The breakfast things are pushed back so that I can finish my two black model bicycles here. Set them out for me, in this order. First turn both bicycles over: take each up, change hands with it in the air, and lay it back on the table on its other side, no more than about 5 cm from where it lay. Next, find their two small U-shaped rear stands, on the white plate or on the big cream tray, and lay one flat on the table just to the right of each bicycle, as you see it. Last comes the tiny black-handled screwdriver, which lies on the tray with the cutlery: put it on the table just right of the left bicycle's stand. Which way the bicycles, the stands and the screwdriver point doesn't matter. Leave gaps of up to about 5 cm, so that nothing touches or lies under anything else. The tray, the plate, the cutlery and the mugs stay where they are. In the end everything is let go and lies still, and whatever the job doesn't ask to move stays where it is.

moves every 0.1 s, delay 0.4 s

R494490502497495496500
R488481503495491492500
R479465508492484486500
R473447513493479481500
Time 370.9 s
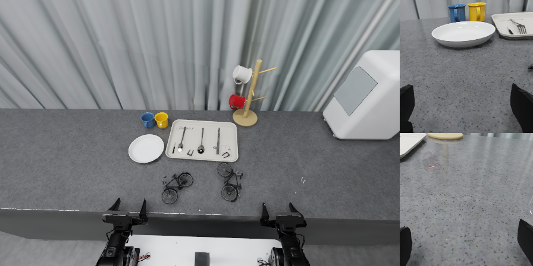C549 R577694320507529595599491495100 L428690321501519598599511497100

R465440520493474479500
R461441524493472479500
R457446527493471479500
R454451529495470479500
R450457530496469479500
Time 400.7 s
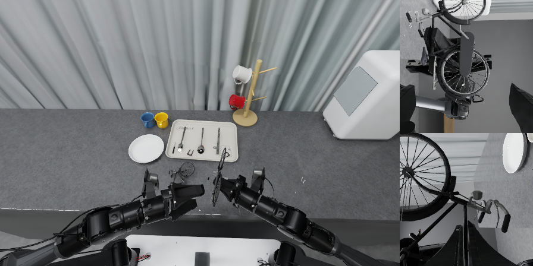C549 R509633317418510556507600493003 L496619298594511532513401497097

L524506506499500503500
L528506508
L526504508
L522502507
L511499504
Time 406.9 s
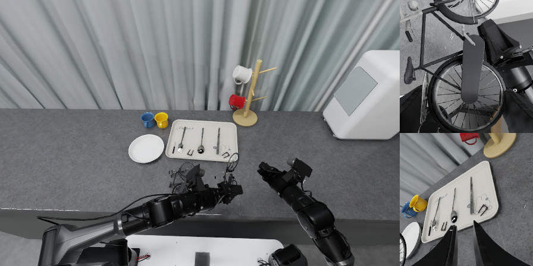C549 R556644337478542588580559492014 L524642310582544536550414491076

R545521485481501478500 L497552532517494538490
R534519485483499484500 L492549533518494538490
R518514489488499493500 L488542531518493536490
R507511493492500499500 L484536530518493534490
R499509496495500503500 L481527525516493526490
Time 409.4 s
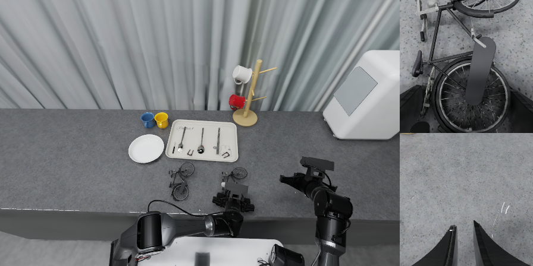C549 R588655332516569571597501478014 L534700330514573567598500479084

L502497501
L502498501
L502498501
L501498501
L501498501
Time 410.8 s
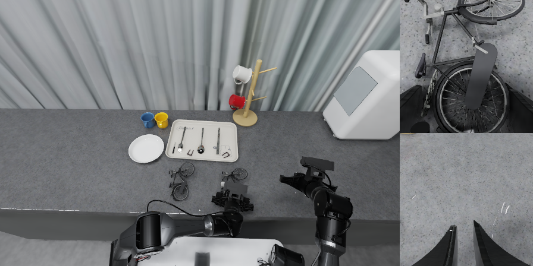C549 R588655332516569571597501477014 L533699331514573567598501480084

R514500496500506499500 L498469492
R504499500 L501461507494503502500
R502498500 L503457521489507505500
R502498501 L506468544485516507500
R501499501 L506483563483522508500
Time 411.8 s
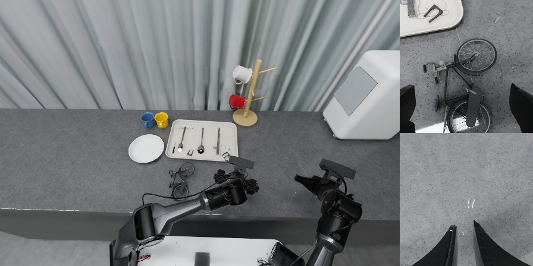C549 R602655327533569564588502453014 L535675342519582554593502464094

L492504561507534489485
L499512537506523488492
L509515520505513487500
L517506508504505487500
L521492501503502487500
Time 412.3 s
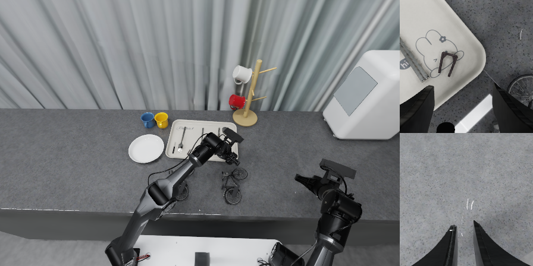C549 R603655327534569564588501453014 L528681373533588535567504426057

L520480500503501486500
L520476500503500486500
L520477500503500487500
L519479500502499487500
L517482500502499489500
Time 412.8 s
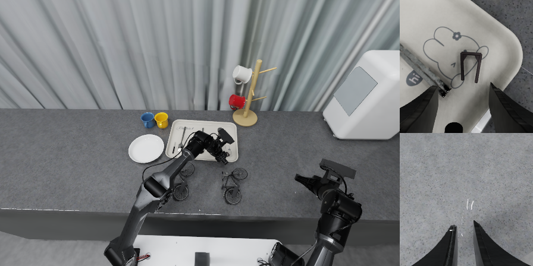C549 R603655327534569564588501453014 L524692381538588530554505416053

L512487500501499491500
L508493500500500494500
L505498499499500497500
L502500499
hold
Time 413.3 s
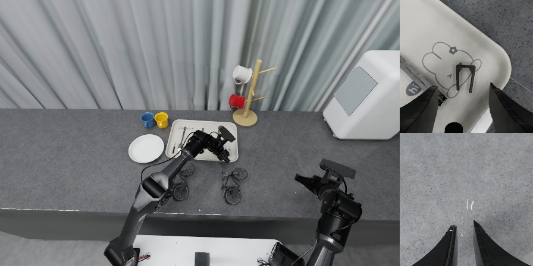C549 R603655327534569564588501453014 L527688381545583532555503416053

hold
L502508503500500500495
L504515506500500500495
L506523508500501500493
L506531509500501501495
L506532508
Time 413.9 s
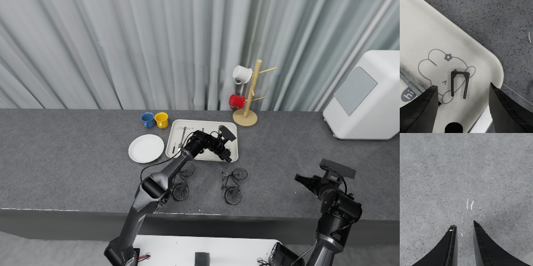C549 R603655327534569564588501453014 L529687380548582532555500416052

L505529507
L503523506
L503518504
L502515503
L502513502
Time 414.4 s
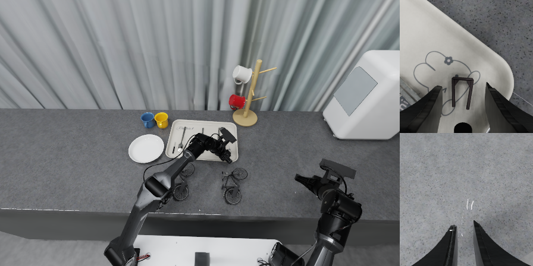C549 R603655327534569564588501453014 L531694383549581532555500416045

L501510501
L500508501
L500507500500501501495
L500506500500501501495
L500506500500501501492
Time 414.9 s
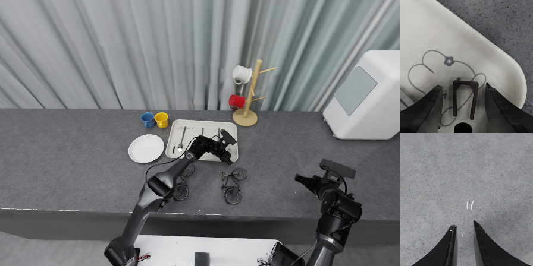C549 R603655327534569564588501453014 L532699385549581532555500416045

L499505500500500501492
L499505500499500500492
L500504500499500500492
L500502500500500500492
L500502500500500501492
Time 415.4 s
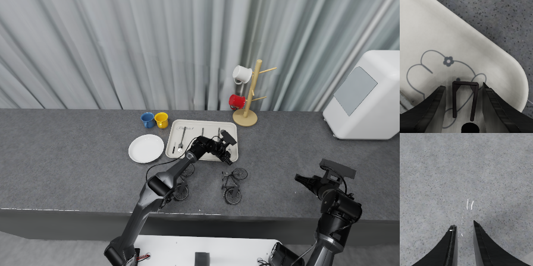C549 R603655327534569564588501453014 L532699385549581532554501416036

L499502500500500501492
L499502500500500501492
L499502500500500501495
L499502500500500501495
L499502500500500501506
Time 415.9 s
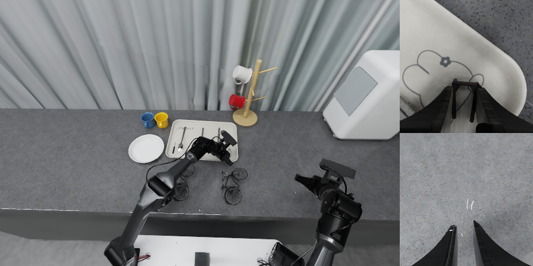C549 R603655327534569564588501453014 L533700384549581532554500416024

L499502500
hold
hold
hold
hold
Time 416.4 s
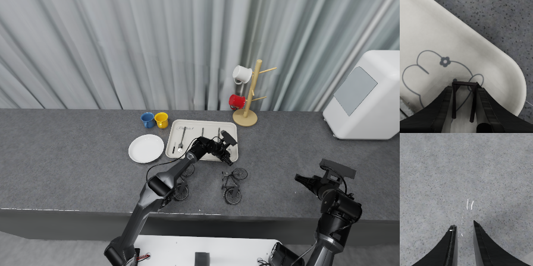C549 R603655327534569564588501453014 L533700384549581532554500416024

L502490501500500499500
L506480502
L513462498501499496500
L519445493503497494500
L529431483506493490500
L536426473507490488500
L540428465507487485500
L540427461507485483500
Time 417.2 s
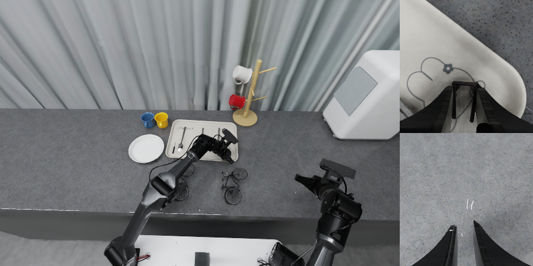C549 R603655327534569564588501453014 L534696386549581532555500417024

L540441455504482482500
L541448450502479481500
L537477448498479486500
L533501449496479491500
L523526454496480498500
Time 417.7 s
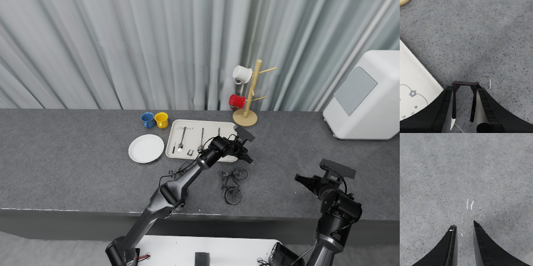C549 R603655327534569564588501453014 L550676373552573545567498426024

L516542459497480502500
L503546472500483505500
L493543483503486506500
L486528496505490505500
L484512505506493503500
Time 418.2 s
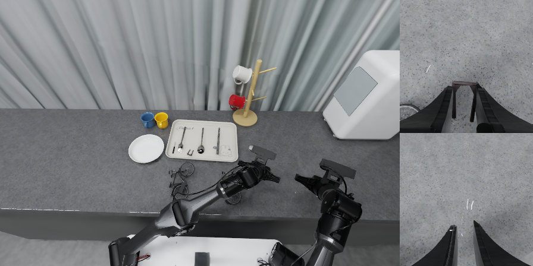C549 R603655327534569564588501453014 L565677348546571554583487446024

L485499508506495502500
L486495508506497502500
L486495508506498502500
L487497507505498503500
L489496507505498503500
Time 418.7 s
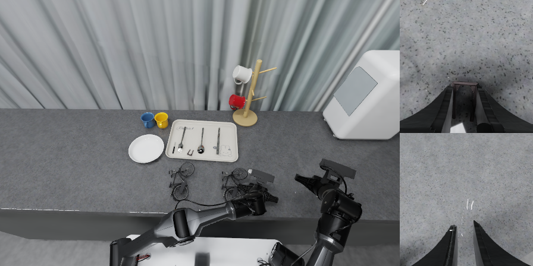C549 R603655327534569564588501453014 L562700340529577557591495460024

L490496508505498504500
L490496507504498504500
L490496507504498504500
L490496507504498504514
L490496507504498504512
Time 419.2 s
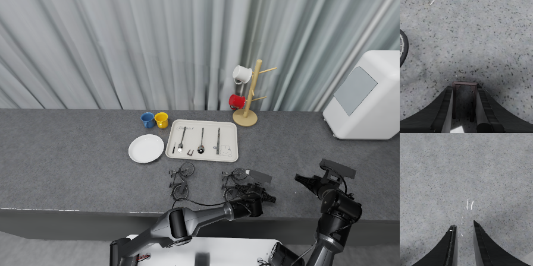C549 R603655327534569564588501453014 L561700340530575559592495460024

L492495507504498503507
L493495505503498502500
L496495504
L498495502
L499496501
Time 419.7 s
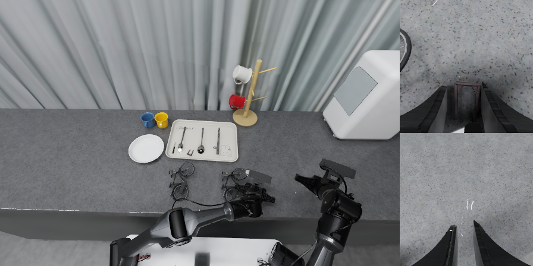C549 R603655327534569564588501453014 L560700340528575560592498460035

L500496501
L501496501
L501497501
L501498501
L501498501
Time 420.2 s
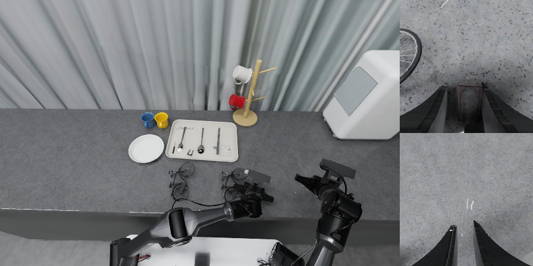C549 R603655327534569564588501453014 L558700341526574562592500462035

L501498500
L501498500
L501498501
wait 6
L500487500500500499500
L501474500500501498500
L499453501500502496500
L496439500499502495500
L482438514498502496500
L469444528497502498500
L457459543497501500500
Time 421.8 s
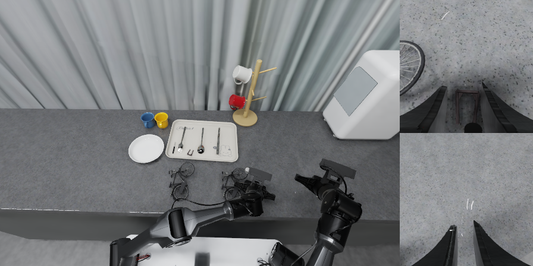C549 R603655327534569564588501453014 L559694342527573563592499461035

L451471550497501502500
L448483550496501503505
L448490548496502503505
L445499543494502503508
L443508540493502504506
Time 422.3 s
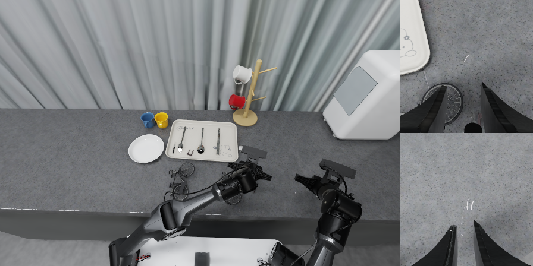C549 R603655327534569564588501453014 L549671353530573561592495461035

L442519534491502505508
L443526530490502505505
L444533522488503504507
L444538517487503504505
L447538510486502502506
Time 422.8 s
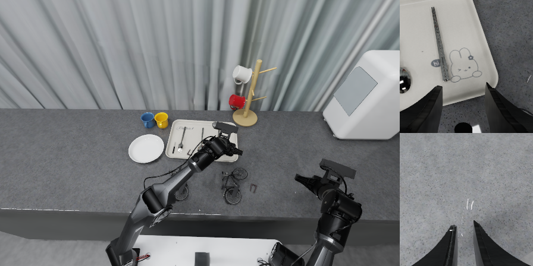C549 R603655327534569564588501453014 L522667375522579557593500464046

L451537505486502500500
L462532501488502498500
L472528498490502497500
L490520498494502496500
L503514498496501495500
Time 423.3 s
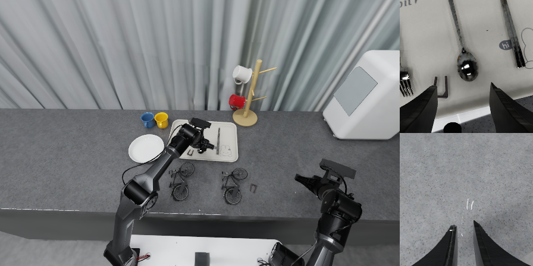C549 R603655327534569564588501453014 L493678384511590543593506465055

L512510499498501494500
L514509499498501494500
L514510499498501494500
L513510499497501494500
L511509499498501495500
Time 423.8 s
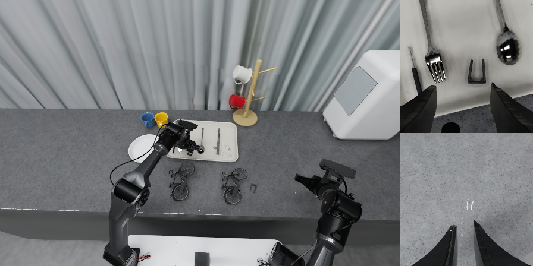C549 R603655327534569564588501453014 L480683385508593536593506464056

L507507499498501497500
L503507500
L501505501
L500504501
L500502501
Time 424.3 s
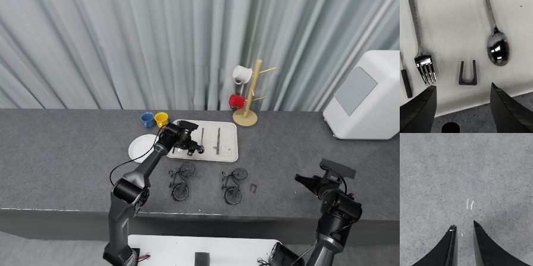C549 R603655327534569564588501453014 L483684384513593535593501464056

hold
hold
hold
hold
hold
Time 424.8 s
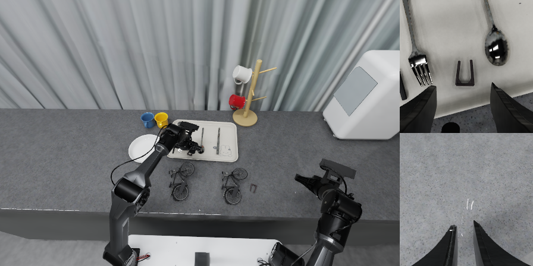C549 R603655327534569564588501453014 L483686384513593533593500463056

L501507501
L502515503
L502525504500499500495
L502532505500499501495
L503531504500499501494
L503527504
L503520503
L502516502
L502512501
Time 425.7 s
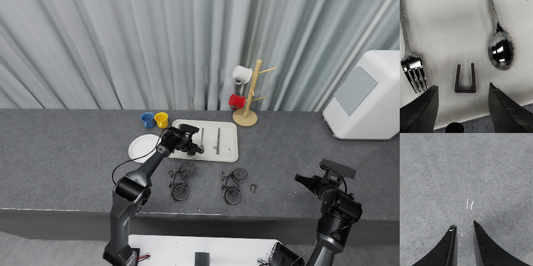C549 R603655327534569564588501453014 L484692386514593534593499464052

L502510500
L501507499
L501505499
L501504498500500501495
L501503498500500501495
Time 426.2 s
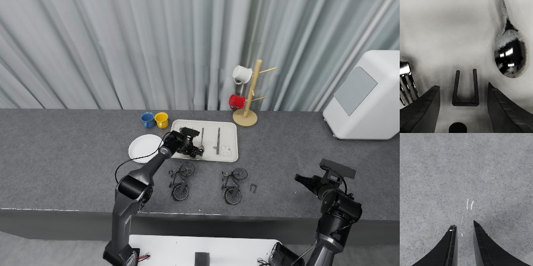C549 R603655327534569564588501453014 L484699387514593534593499464050

L501503498500500501492
L501503498500500501492
L500503498500500501492
L500503498500500500492
L499503498499500500492
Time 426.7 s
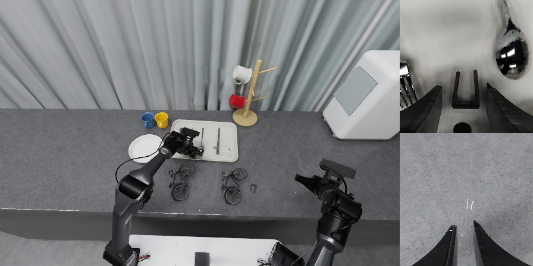C549 R603655327534569564588501453014 L484700387514593534593499464044

L499503498499500501492
L499503498499500501492
L499502498499500501492
L499502498499500500492
L499502498499500500492
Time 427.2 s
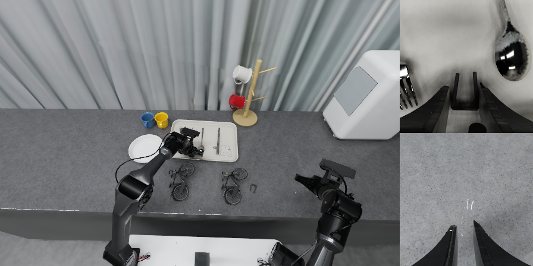C549 R603655327534569564588501453014 L485700388514593535594500465030

L499502498499500501495
L499502498499500501506
L499502498
L499502499
L499502499
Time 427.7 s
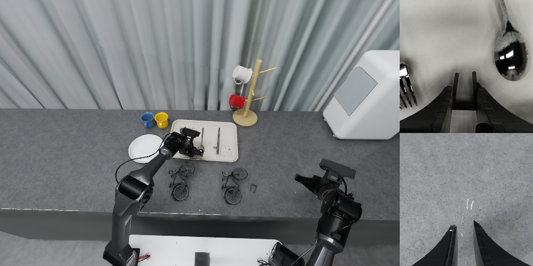C549 R603655327534569564588501453014 L485700387514593535594500465025

L499501499
L499501499
L499501499
L499501499
L499501499
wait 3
L499489498
L499477498
L508457496503499498500
L519437498508498495500
L536422497514496490500
L546412492518495486500
L553416480518493483500
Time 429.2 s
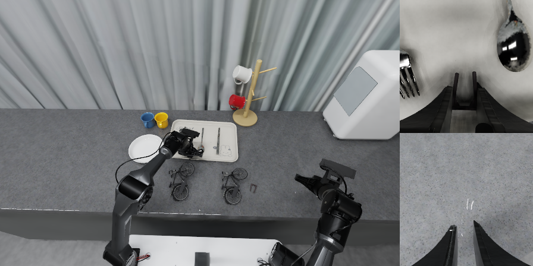C549 R603655327534569564588501453014 L484699385511595531594501465025

L555424470516492482500
L546458457508490487500
L537487448502490492500
L519517447496490499500
L507535449494491503500
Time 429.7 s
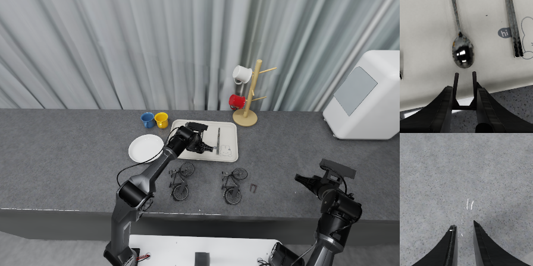C549 R603655327534569564588501453014 L497678378516590540596495471025

L496540457495493505500
L489539464497494505500
L488530480501496502500
L489523492504498499500
L491515502505500497500
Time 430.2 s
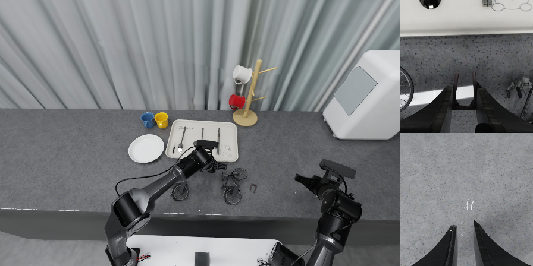C549 R603655327534569564588501453014 L506684354509593535599496484025

L494510506505501496500
L496505508505501496500
L497502509505501496500
L500499510505501497500
L501499509504501497500
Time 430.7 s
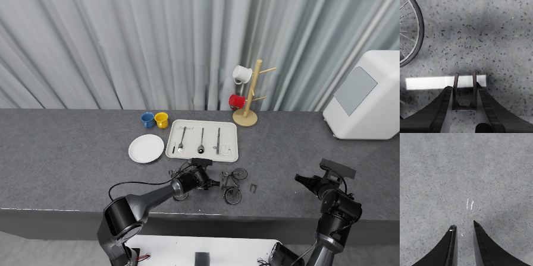C549 R603655327534569564588501453014 L498699343500595531599503490025

L501498509503500498500
L501498508503500498500
L501498508503500498514
L502498508503500499512
L502498507502500499507
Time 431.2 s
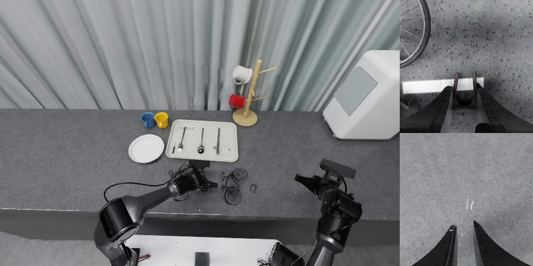C549 R603655327534569564588501453014 L496700343503594533599501489025

L503498505
L503498504
L503499503
L503499502
L503499502
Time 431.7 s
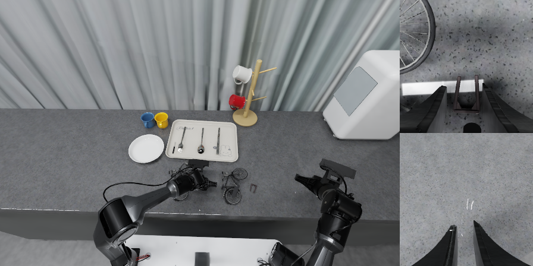C549 R603655327534569564588501453014 L496700344503594534599501490036

L502498501
hold
hold
hold
hold
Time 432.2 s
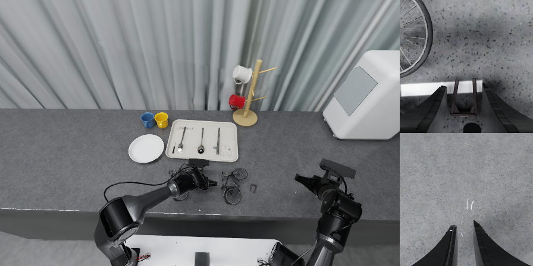C549 R603655327534569564588501453014 L496700345504594534599500490036

L500488500501500499500
L501476501
L501456501502500497500
L499440499502499496500
L492434511503499494500
L485435523503499494500
L475454542503499496500
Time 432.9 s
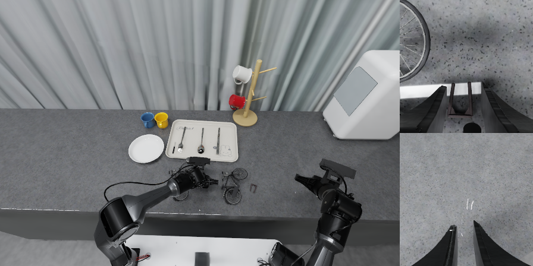C549 R603655327534569564588501453014 L498697346505593536599499489036

L470471553503499497500
L464493558501499500500
L460507558500499501500
L456516552498499502505
L453519547497499502505
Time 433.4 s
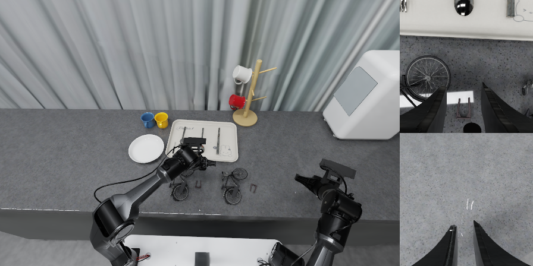C549 R603655327534569564588501453014 L494673357510590541599493490036

L455519540498500501500
L457519534498500500500
L465514526499500499500
L473510521500500499500
L487501512
